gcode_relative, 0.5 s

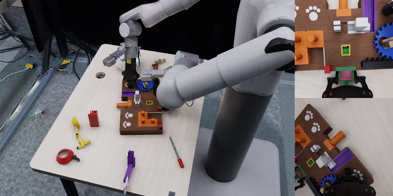R 476 -77 42, -7 42 -90, 87 -41 -26, 0. L 301 -24 19, 27 7 -96, 25 -97 0, 40. Camera 167 853 984, 17 -67 -72, -97 -24 0

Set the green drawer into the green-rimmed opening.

T2 G91 G1 X0.4 Y0.9 Z0.0 A0.0 B0.2 C-0.1 S52.7
